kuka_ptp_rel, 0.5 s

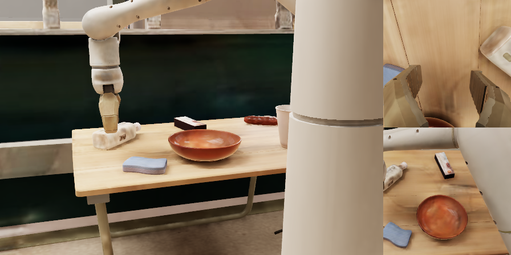R joints 34 52 38 66 -30 71 -12, 593 283 93, -1 -4 -100, 99 -10 -1, 111. Camera -490 403 345, 92 -30 -24, -31 -95 0

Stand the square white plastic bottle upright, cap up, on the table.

PTP_REL {A1 0.82, A2 8.23, A3 -6.43, A4 -21.79, A5 3.08, A6 8.78, A7 -42.27}
GRIP(112.1)
